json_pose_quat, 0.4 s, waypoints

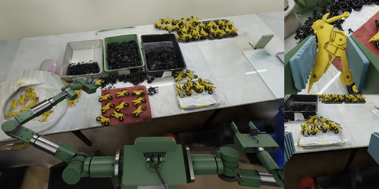R 179 -473 361, 92 -2 -39, -1 -100 4, 86. L 617 407 147, 61 -41 -68, -58 -81 -3, 34. Camera -110 46 1136, 53 0 -85, -2 -100 -1
{"right": {"position": [0.179, -0.473, 0.361], "rotation": [0.019, 0.832, 0.007, 0.554], "gripper": 0.086}, "left": {"position": [0.617, 0.407, 0.147], "rotation": [0.109, 0.872, -0.285, 0.384], "gripper": 0.034}}

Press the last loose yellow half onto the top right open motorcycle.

{"left": {"position": [0.646, 0.285, 0.090], "rotation": [0.134, 0.805, -0.485, 0.315], "gripper": 0.000}}
